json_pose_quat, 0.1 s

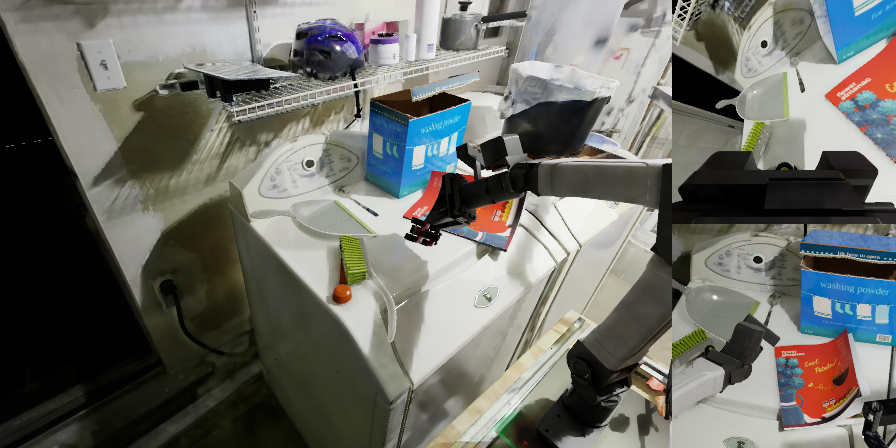R 392 -22 94, 77 30 -56, -10 -81 -57, 25. Camera 4 538 547, 66 -50 -57, -60 -80 0
{"arm": {"position": [0.392, -0.022, 0.094], "rotation": [0.252, -0.866, 0.175, -0.394], "gripper": 0.025}}

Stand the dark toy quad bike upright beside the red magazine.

{"arm": {"position": [0.388, -0.026, 0.089], "rotation": [0.278, -0.865, 0.293, -0.300], "gripper": 0.014}}
